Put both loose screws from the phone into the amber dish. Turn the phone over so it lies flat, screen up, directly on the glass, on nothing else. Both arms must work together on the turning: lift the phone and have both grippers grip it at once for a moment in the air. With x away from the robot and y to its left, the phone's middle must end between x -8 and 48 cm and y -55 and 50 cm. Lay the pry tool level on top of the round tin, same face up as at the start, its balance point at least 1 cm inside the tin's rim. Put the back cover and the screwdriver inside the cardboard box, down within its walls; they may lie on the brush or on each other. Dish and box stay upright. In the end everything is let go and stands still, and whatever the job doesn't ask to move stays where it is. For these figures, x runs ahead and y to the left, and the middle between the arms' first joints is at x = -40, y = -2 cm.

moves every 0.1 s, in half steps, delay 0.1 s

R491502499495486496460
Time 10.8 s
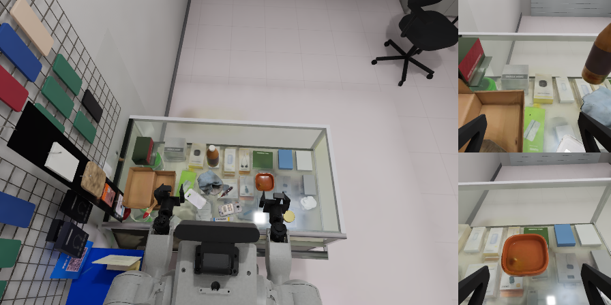C564 R562800349504538592600502495089e553788190 L441798355504535593600499496089e441789196

R481508496489472492460 L504498501
R481510496485464487460 L504498501
R484504498486464485460 L502496501
R483500500488464486472
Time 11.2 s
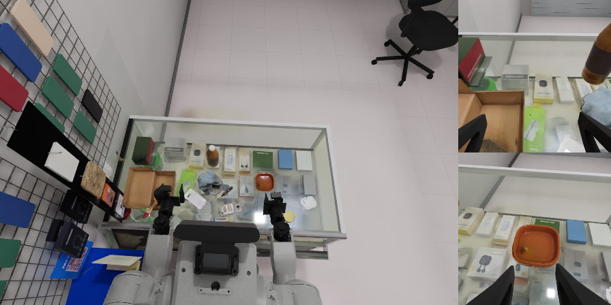C564 R558803347486546588599497517025e565788192 L441798355504535593600499496089e441789196

R478502499488464486487
R481506499487466488500
R481506499487466488500
R484504498488466486500
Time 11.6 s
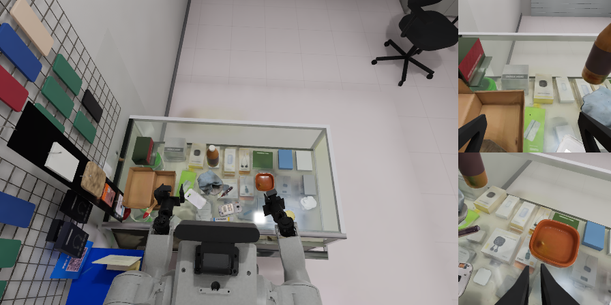C564 R553803347471554579592494538011e581787197 L441798355504535593600499496089e441789196

R484506498488464486500
R486506499488464486500
R487506501488466486500
R487506501488466486500
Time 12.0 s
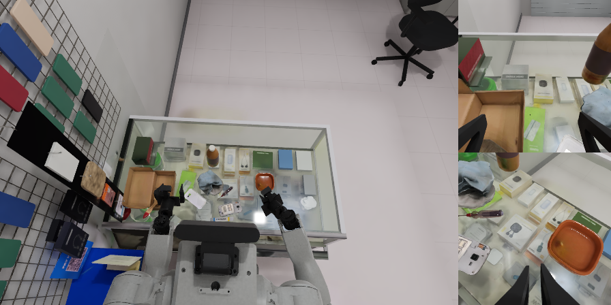C564 R547805345456563565579492561011e599783206 L441798355504535593600499496089e441789196

R487506501488466486500
R490506503491466486500
R494504505492466484500
R494506505493466482500e571456582
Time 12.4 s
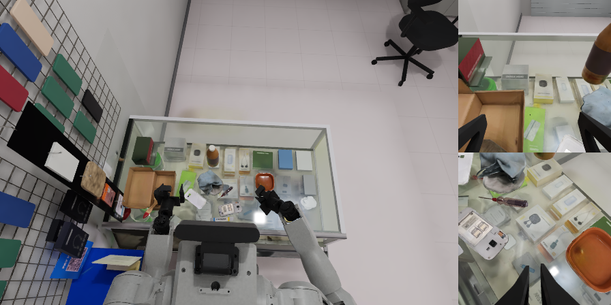C564 R542806344447571546560494579011e613778219 L441798355504535593600499496089e441789196

R494504508496466482500
R497504508497466483500
R497502510499466482500
R494504508499466482500
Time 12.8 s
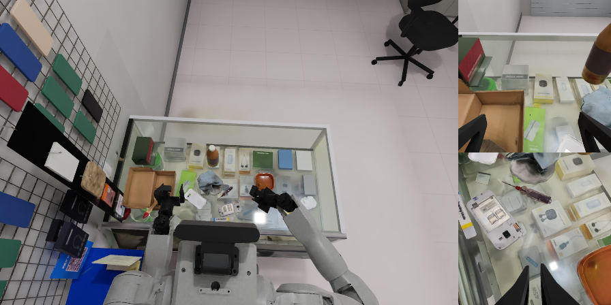C564 R537809342444579526535494594011e624770236 L441798355504535593600499496089e441789196

R493504510500464483500
R498504513503466482500
R498504513503466482500
R495504511505466484500
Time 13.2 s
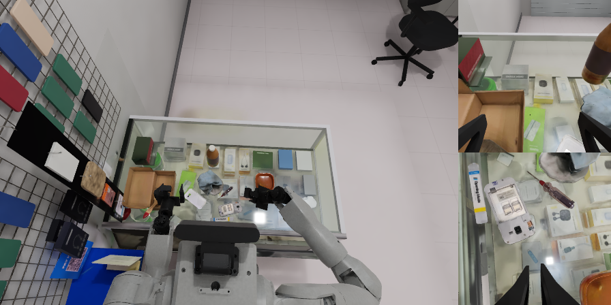C564 R534811341447584512512493599011e627767247 L441798355504535593600499496089e441789196

R495504511506466485500
R495506511507468483500
R496508509507468483500
R493508510508466486500
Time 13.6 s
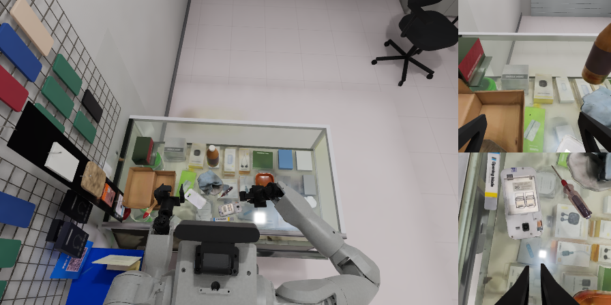C564 R532813341455589502486490598011e627764257 L441798355504535593600499496089e441789196

R491506509508466486500
R490508507511468485500
R490508507511466485500
R490510507508466486500
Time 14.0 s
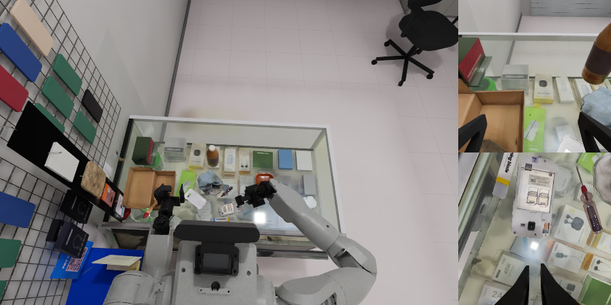C564 R530816340466594496457488590011e625764266 L441798355504535593600499496089e441789196

R490510507508468486500
R487508508511468485500
R489508505511466485500
R488510503509466487500
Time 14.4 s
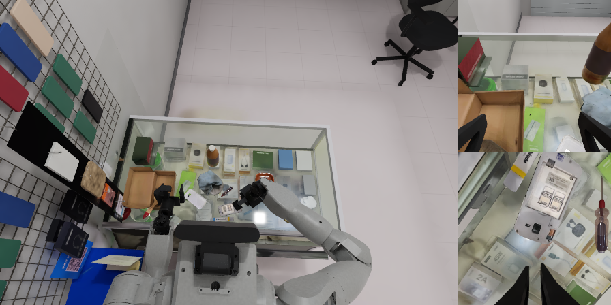C564 R528818340476597494438489578011e623764271 L441798355504535593600499496089e441789196

R488510506509466487500
R488510506508466486500
R488510503508466486500
R486508505509466487500
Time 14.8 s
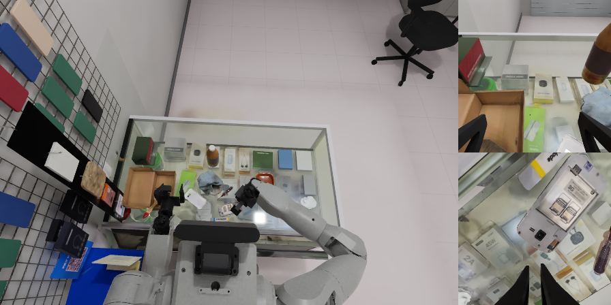C564 R526821340487599494420493559011e620764277 L441798355504535593600499496089e441789196

R488510503509466487500e491486536
R488512503508466486500e492484539
R491506509509468487500
R495498514509482491500
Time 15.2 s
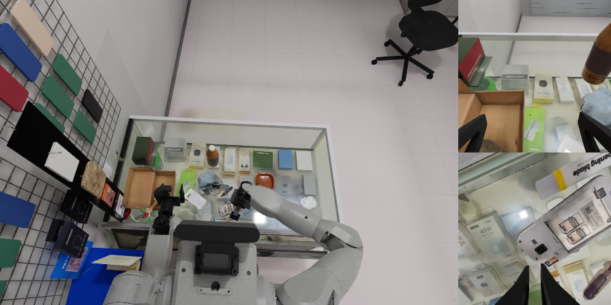C564 R523824339499600498406499535011e617762283 L441798355504535593600499496089e441789196

R500504507504494498500
R502514501e505488511
R503520500e505488511
R505516504
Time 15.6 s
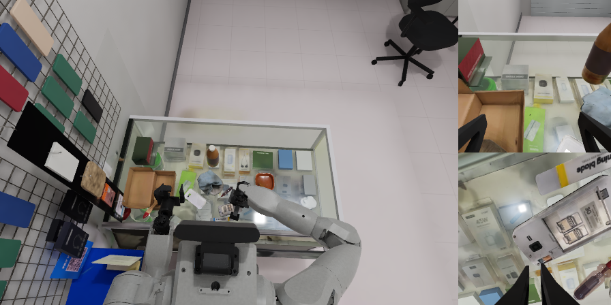C564 R522826338500600499405500530011e616762285 L441798355504535593600499496089e441789196

R506504509
R504502505
R503502502
hold
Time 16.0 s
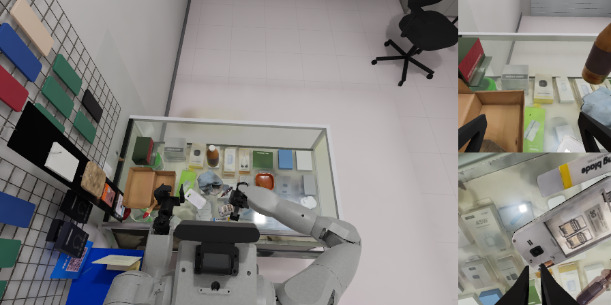C564 R522827339500600499405500531011e616761286 L441798355504535593600499496089e441789196

R503502502
hold
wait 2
R508506503
R514510505500502500500
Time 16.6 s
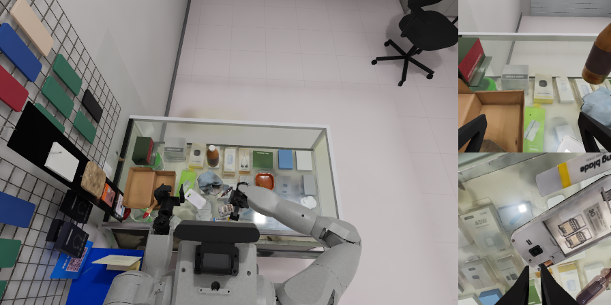C564 R522827340499600500405500531011e616761286 L441798355504535593600499496089e441789196

R512508504
R507512500
R501514498
R500512497e500494507
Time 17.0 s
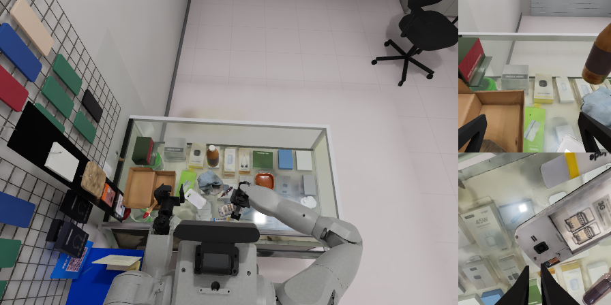C564 R524828341500600500406500533011e617761286 L441798355504535593600499496089e441789196

R498512496e501494508
R500510497
R501504506
R498504503
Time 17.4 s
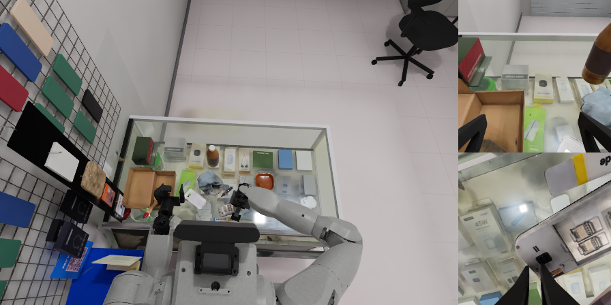C564 R524831340500600500405500532011e617760286 L441798355504535593600499496089e441789196

R497506500
R498508499
R498506499
hold
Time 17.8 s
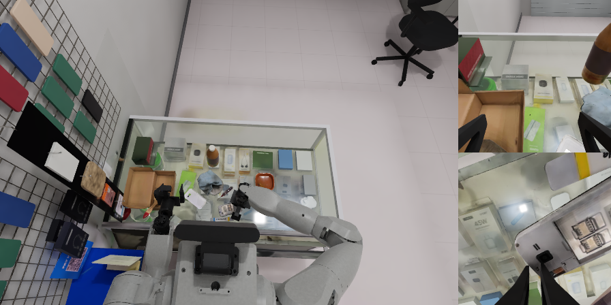C564 R525832340500600500406500533011e617760286 L441798355504535593600499496089e441789196

hold
hold
R500502500500500500489
R500500500500500500489
hold
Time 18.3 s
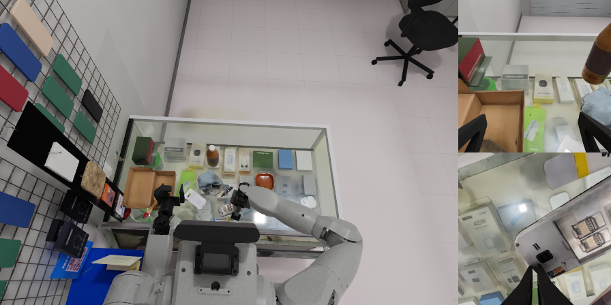C564 R524832341499600500406500533005e617760286 L441798355504535593600499496089e441789196

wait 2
R500492500
R500484500
R498468499
R498452499
R498460503
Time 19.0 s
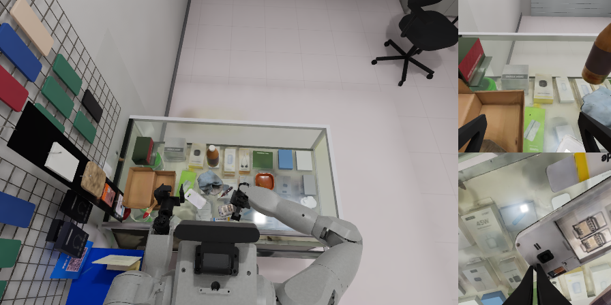C564 R524828339500600499405501532003e617760286 L441798355504535593600499496089e441789196

R500480507
R502496501
hold
hold
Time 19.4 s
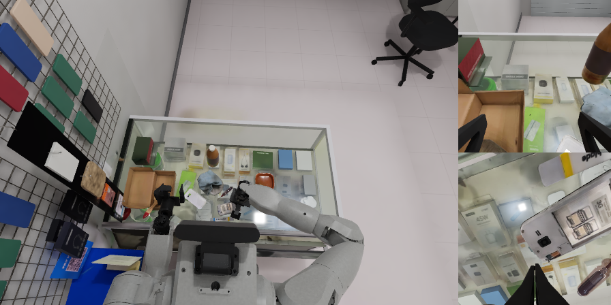C564 R524825341499600501405499532001e618758287 L441798355504535593600499496089e441789196

hold
R524498518
R547498537
R565498553
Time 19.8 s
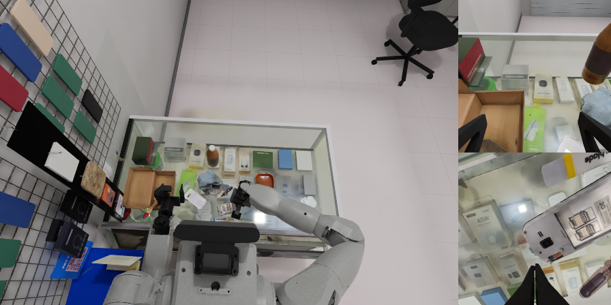C564 R525826341499600499405499532001e618758287 L441798355504535593600499496089e441789196

R548494543
R542496538
R546498539
R555498547
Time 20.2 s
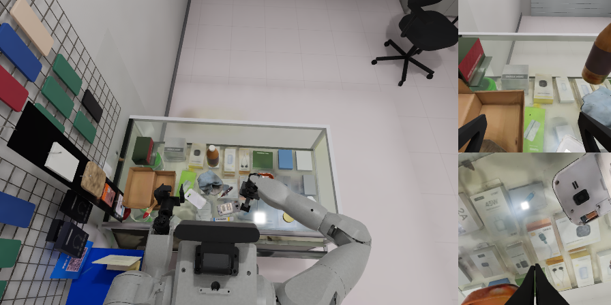C564 R536825350500600500405500532001e622754287 L441798355504535593600499496089e441789196

R546496539
R548494543
R548496543
R551496545
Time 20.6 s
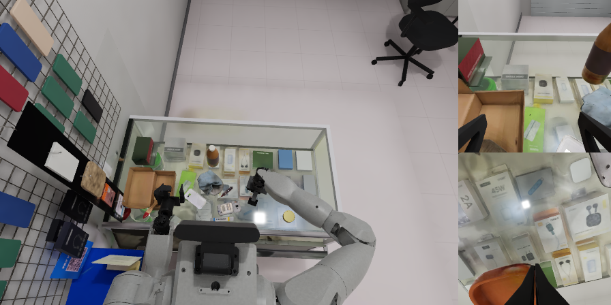C564 R545825357500600499405500533001e625751287 L441798355504535593600499496089e441789196

R540496537
R533506529
R523518522
R521520518
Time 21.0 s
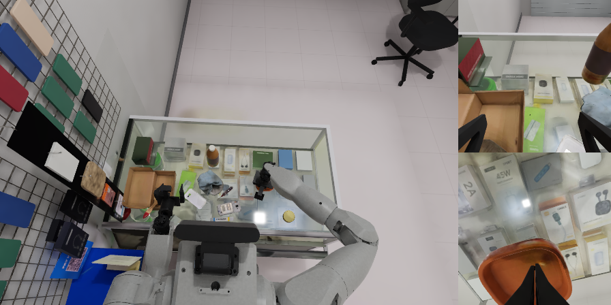C564 R553826364500600500406500533001e626749287 L441798355504535593600499496089e441789196

R519518514
R512514511
R507512510
R506512509
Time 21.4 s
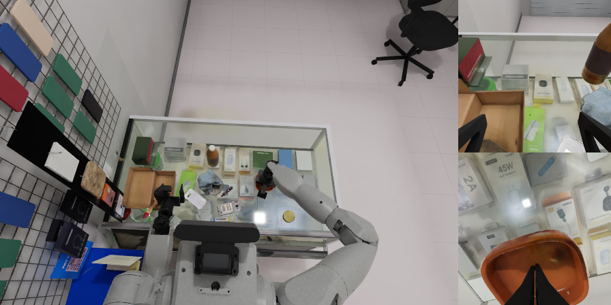C564 R557829367500600499406500534001e626749287 L441798355504535593600499496089e441789196

R504510508
R502506504
R499508502
R497514500
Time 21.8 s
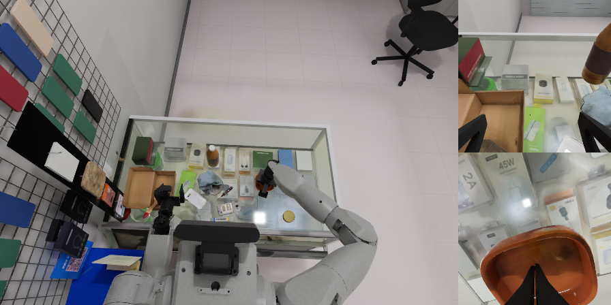C564 R558830368500600500406500534001e625750288 L441798355504535593600499496089e441789196

R497512500
R496504499
R496502499
R496502499
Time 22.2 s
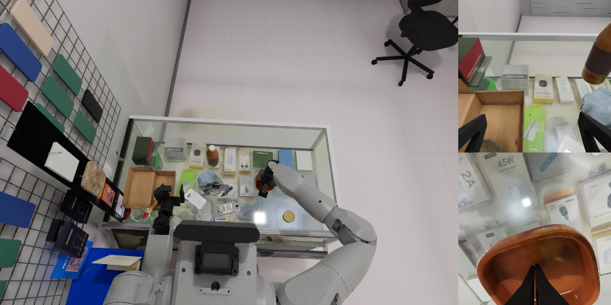C564 R558831369500600500406500534001e625750288 L441798355504535593600499496089e441789196

R496502499
R496502499
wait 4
R500500500500500500514
R500500500500500500511
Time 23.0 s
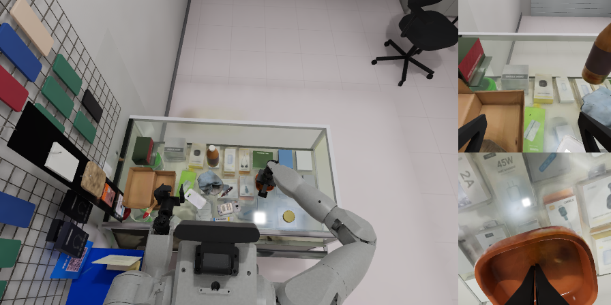C564 R557832369500600500406500533002e625750288 L441798355504535593600499496089e441789196

R500500500500500500509
hold
hold
hold
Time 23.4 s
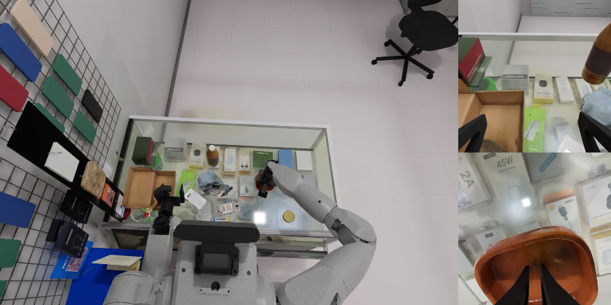C564 R557832369500600500406500533011e625750288 L441798355504535593600499496089e441789196

R485468489
R471436479
R449448468
R441472469
R451494469
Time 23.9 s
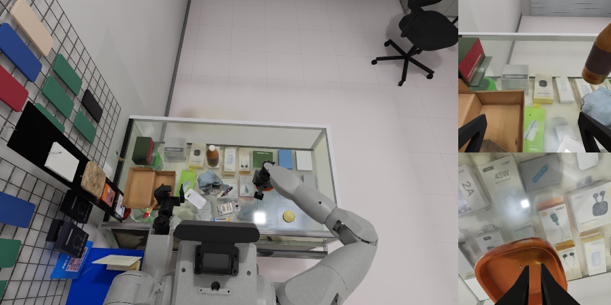C564 R550824364499600500405499533011e625749288 L441798355504535593600499496089e441789196

R447500461500502500500
R439502455
R442500460
R441500462
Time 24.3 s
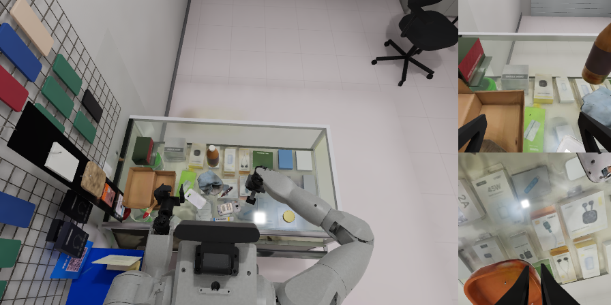C564 R539824356500600500406500534011e622752288 L441798355504535593600499496089e441789196

R441498462
R447498464
R450504466
R462508474
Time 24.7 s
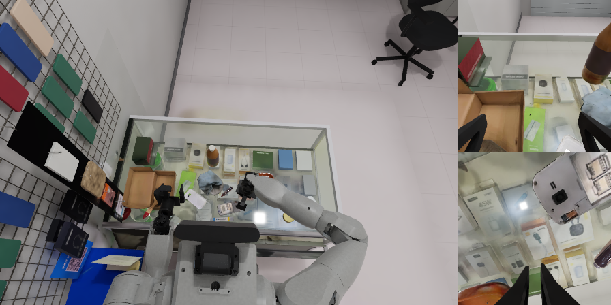C564 R529824349499600501406499534011e619756289 L441798355504535593600499496089e441789196

R469508478
R474506481
R479504485
R484502488
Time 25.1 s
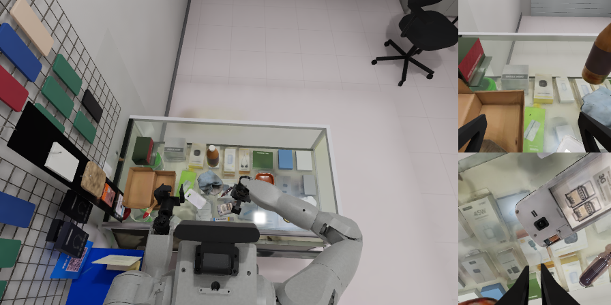C564 R524826346500600500406500534011e616758290 L441798355504535593600499496089e441789196

R487502491e496494512
R494506495e499490512
R499508502
R500504510
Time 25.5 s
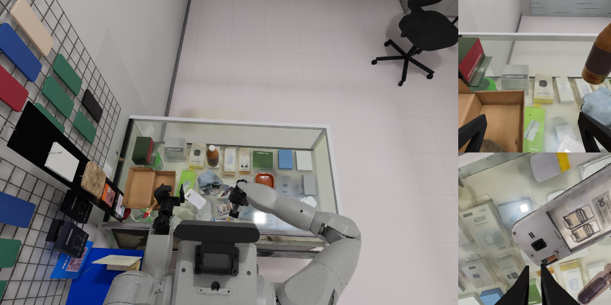C564 R522828343501600499406501533011e615758290 L441798355504535593600499496089e441789196

R500508507
R502506504
R502500504
hold
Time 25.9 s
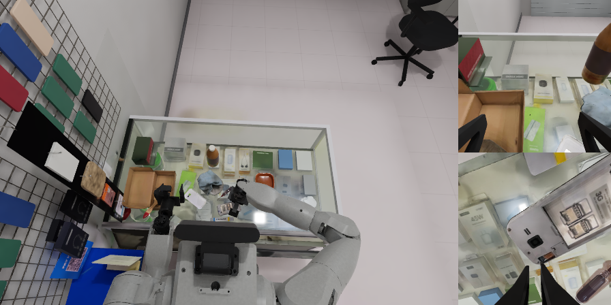C564 R522829344500600500406500534011e615758291 L441798355504535593600499496089e441789196

R500498503
R500496503
hold
R498502503
R493508502
R493510502
R494510501
R498510499
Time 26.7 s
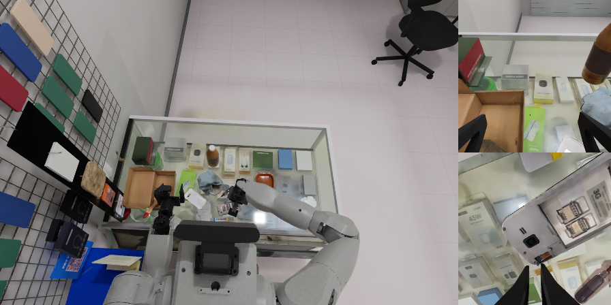C564 R521830345500600500406500534011e614759291 L441798355504535593600499496089e441789196

R500510500
R498510499
R497510498
R498508496
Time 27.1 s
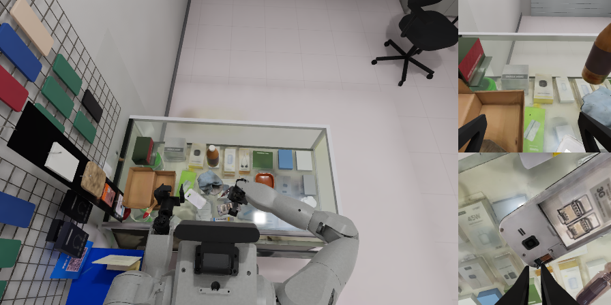C564 R521831345500600500406500534011e614759291 L441798355504535593600499496089e441789196

R498504496
hold
hold
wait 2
R500502497498500499489
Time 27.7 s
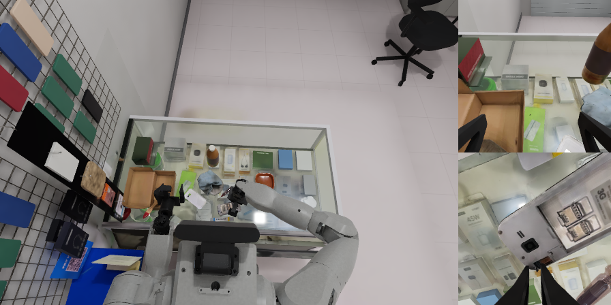C564 R521832345500600500406500534011e614759291 L441798355504535593600499496089e441789196

R501502498498500499489
hold
hold
hold
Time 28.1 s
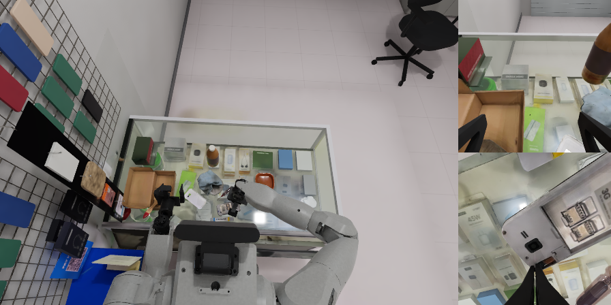C564 R521832345500600500406500534001e614759291 L441798355504535593600499496089e441789196

hold
R500492500
R500484500
R500466500
R500450503
R501460506
R505476514
R504492505
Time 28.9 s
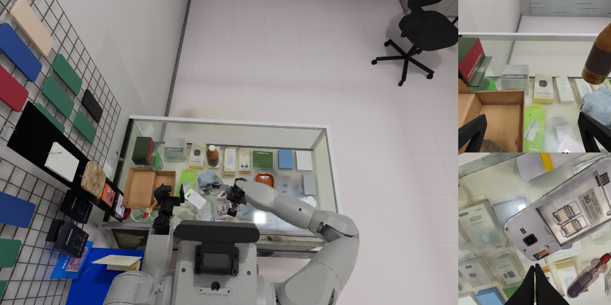C564 R520826344499600500406500533001e614758292 L441798355504535593600499496089e441789196

R505494504
R503494502
R503496502
hold
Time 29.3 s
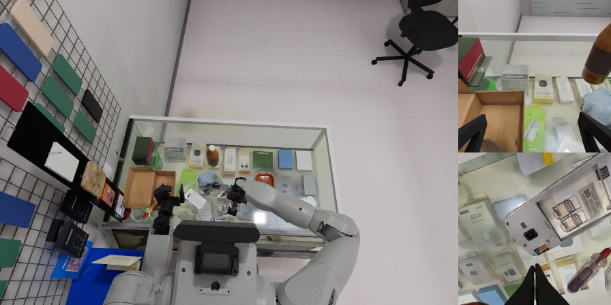C564 R520825345500600500406500533001e615758292 L441798355504535593600499496089e441789196

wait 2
R524496518
R548494535
R561494545
R565494553
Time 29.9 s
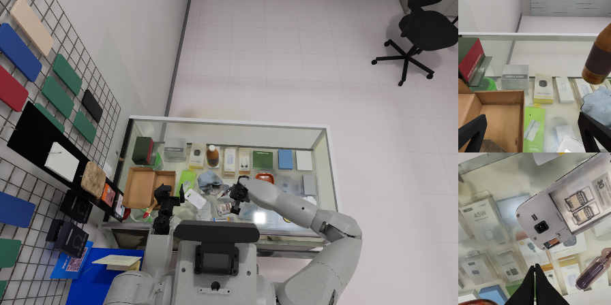C564 R527825349501600499406501533001e617756291 L441798355504535593600499496089e441789196

R561496549
R555498543
R559498545
R562498548
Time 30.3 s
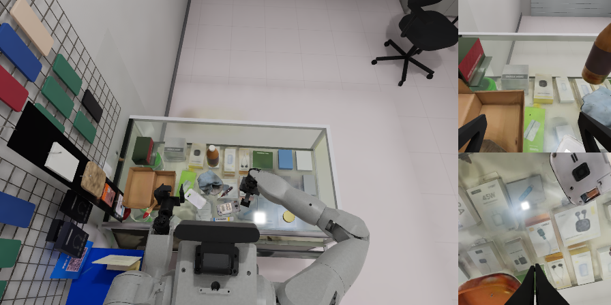C564 R537825356501600499406501533001e621752291 L441798355504535593600499496089e441789196

R557498547
R559496545
R556496546
R553496543
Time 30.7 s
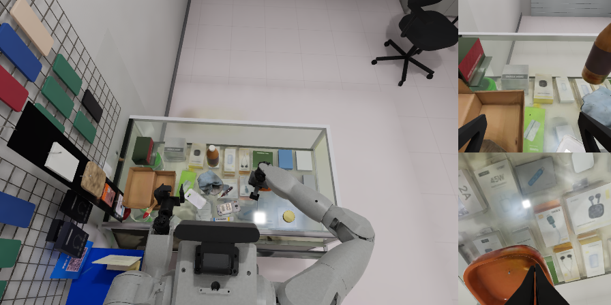C564 R549825365501600499406501533001e624749291 L441798355504535593600499496089e441789196

R536498529
R523508519
R520520517
R517520517
